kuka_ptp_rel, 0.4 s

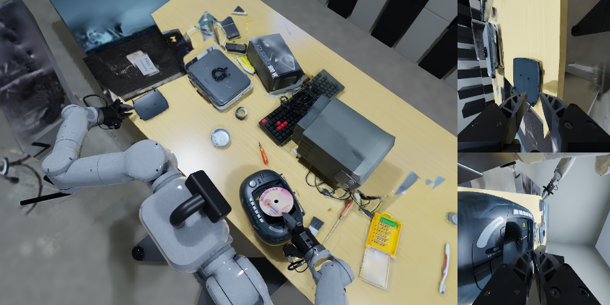R joints -91 7 57 -123 -46 -40 -25, 274 -121 186, 10 93 -36, 4 36 93, 2. L joints 165 -57 -145 -74 51 -52 13, 50 644 41, 77 7 -64, -64 -5 -77, 22. Camera -5 -173 1262, 22 30 -93, 81 -59 0

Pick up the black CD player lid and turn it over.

R: PTP_REL {A1 -0.68, A2 -4.29, A3 0.08, A4 1.33, A5 -2.05, A6 -0.13, A7 1.98}
R: GRIP(0.0)
L: PTP_REL {A1 -1.59, A2 0.52, A3 1.64, A4 0.71, A5 -0.13, A6 1.00, A7 -0.92}
L: GRIP(23.1)
